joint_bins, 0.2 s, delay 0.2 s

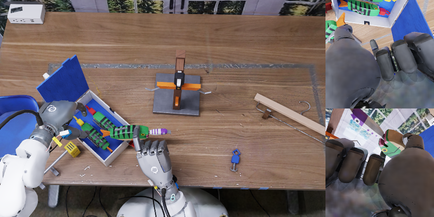R joints -63 -9 -56 -84 -105 -49 -48, 422 115 162, 97 10 -23, -23 0 -97, 44, tips -75 -135 228, -75 -191 230, -35 -148 128, -15 -150 123, 1 -156 118. L joints 93 57 -31 -143 22 22 -36, 433 280 223, 7 -20 -98, 97 24 2, 48, tips -61 142 222, -61 199 222, -27 155 120, -5 155 118, 13 161 109. Camera 53 51 1195, 40 -1 -92, -1 -100 0

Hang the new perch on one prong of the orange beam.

128 128 128 128 128 128 128 0 128 128 128 128 128 128 128 128 128 128 128 128 128 128 128 48 150 201 125 109 180 111 134 128 128 128 128 128 128 128 128 128 128 128 128 128 128 128
